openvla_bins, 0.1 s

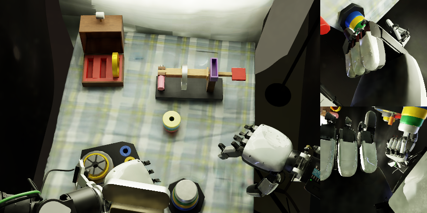R 179 147 988, -68 58 44, 61 79 -10, 79, tips 40 125 69, 42 19 77, 27 75 4, 41 71 -10, 53 70 -27. L -58 215 930, 14 60 79, 83 -50 23, 64, tips 16 -117 84, 16 -27 86, 19 -74 17, 37 -73 8, 51 -74 -6. Camera 1016, 0 -43 -90

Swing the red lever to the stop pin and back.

128 128 128 128 128 128 210 128 128 128 128 128 128 128 128 128 128 128 128 128 128 128 127 129 130 127 128 128 114 128 130 128 128 126 128 128 128 128 128 128 128 128 128 128
